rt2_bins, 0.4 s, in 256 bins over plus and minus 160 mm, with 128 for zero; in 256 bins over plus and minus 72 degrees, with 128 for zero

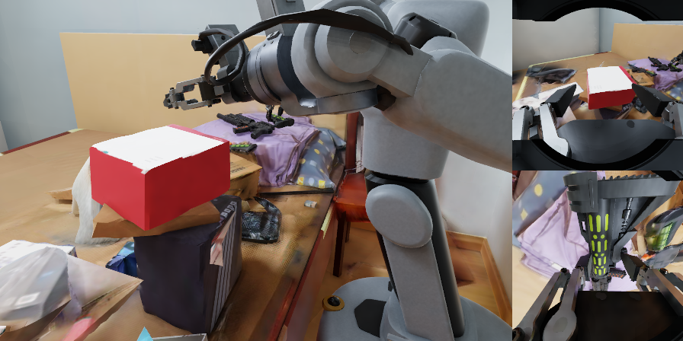R 566 -527 291, 25 -23 -94, 51 86 -7, 52. L 301 447 579, 87 -38 -30, -40 -92 2, 98. Camera -36 920 693, 40 -83 -38, -90 -43 0

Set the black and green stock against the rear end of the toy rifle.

0 129 126 128 128 128 128 227 128 128 128 128 128 128 0
